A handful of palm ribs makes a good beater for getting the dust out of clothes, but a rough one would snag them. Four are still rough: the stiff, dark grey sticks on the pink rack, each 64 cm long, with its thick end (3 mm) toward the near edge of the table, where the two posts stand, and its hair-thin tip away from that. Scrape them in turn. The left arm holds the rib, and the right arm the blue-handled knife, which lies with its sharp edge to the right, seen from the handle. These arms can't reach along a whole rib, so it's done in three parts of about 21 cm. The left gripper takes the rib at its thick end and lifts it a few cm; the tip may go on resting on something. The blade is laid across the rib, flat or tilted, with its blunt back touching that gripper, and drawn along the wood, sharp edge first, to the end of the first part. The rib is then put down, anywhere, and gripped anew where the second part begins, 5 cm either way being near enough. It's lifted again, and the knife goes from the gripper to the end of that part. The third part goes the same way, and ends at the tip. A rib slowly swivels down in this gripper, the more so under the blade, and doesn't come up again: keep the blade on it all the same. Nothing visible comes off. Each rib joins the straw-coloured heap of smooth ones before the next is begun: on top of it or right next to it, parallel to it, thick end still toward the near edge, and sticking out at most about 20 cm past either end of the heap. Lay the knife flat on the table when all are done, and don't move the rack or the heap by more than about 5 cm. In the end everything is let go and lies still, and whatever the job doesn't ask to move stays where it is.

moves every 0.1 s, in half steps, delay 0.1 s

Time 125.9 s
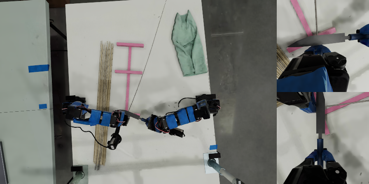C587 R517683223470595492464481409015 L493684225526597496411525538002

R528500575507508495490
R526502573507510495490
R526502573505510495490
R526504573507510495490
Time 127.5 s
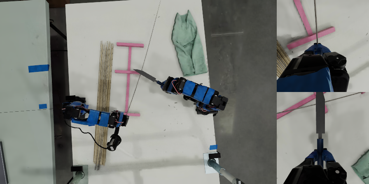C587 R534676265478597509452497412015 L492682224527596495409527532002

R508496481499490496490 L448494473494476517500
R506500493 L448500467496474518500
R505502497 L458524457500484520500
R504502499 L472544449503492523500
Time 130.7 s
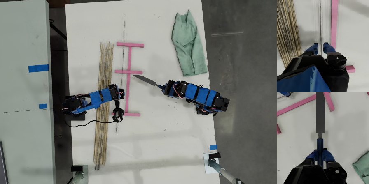C587 R535675262478597507458497409015 L483690255504600501400504507018

L494506517499498506500
L495506515497496505500
L493506515497498505500
L493506515
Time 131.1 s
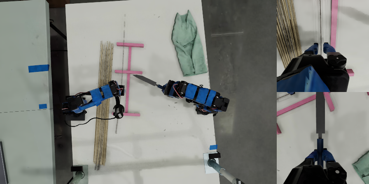C587 R535675262478597507458497409015 L483690259504600501400504507018

L493504515497498505500
L494506509497498505500
L493506503
L494506499
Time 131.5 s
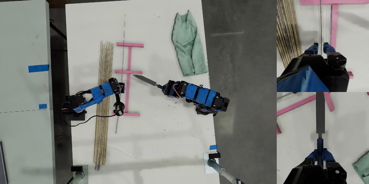C587 R535675262478597507458497409015 L483690262504600501400504506018

L494504499
L492504498
L494504499
L494504499
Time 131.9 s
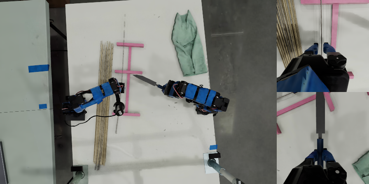C587 R535675262478597507458497409015 L483691261503600501400503506018

L496504499
hold
hold
L503512496500502500500
L509524496
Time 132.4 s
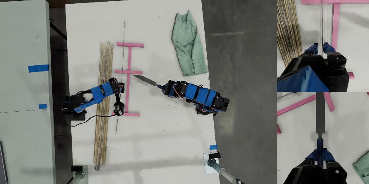C587 R535675262478597507458497409015 L483691261502600500400502506018

L509530496500504498500
L505528497
L507516495500502500495
L509504496500500502495
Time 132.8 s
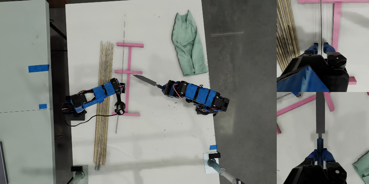C587 R535675262478597507458497409015 L483696262502600500400502506017

L513500497500500500492
L515498495500502498494
L509500494500502500494
L505500495500500500495
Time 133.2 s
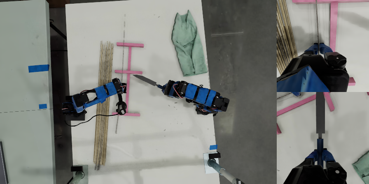C587 R535675262478597507458497409015 L485696262502600500400502507007

L503500496500500500495
L503500496
L503500496
L505500497
L502500498500500498506
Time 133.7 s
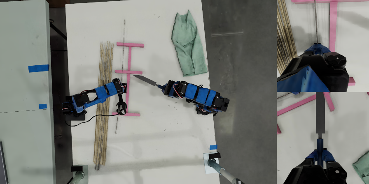C587 R535675262478597507458497409015 L485696261502600500400502507002

L504478493501502496500
L507456487503502495500
L513454464505508487500
L520464443506514481500
